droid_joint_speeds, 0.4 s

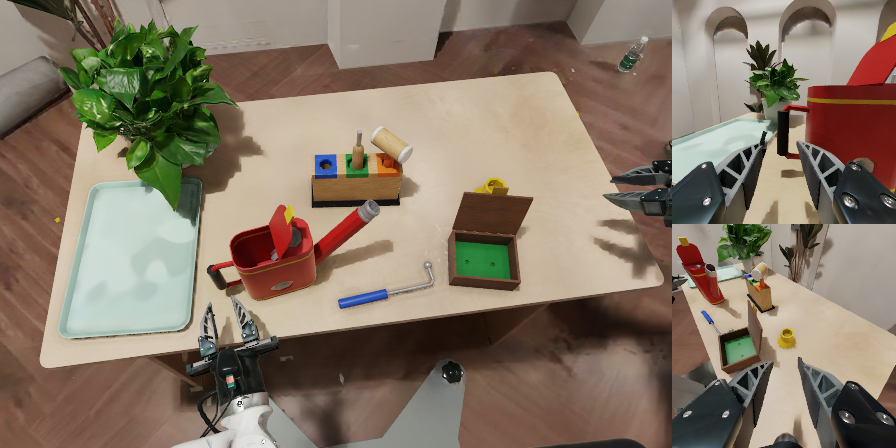R joints -45 -14 38 -58 47 1 70, 461 -447 191, 46 62 -64, 80 -60 -1, 30. L joints 76 -39 -3 -103 -19 -37 89, 351 236 81, 97 22 0, 22 -97 2, 35. Camera 93 63 817, 48 -4 -88, -8 -100 0

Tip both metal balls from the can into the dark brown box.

[0.00, 0.00, 0.00, 0.00, 0.00, 0.00, 0.00, 0.63, -0.13, -0.02, -0.04, 0.09, -0.22, -0.02, -0.17, 0.57]
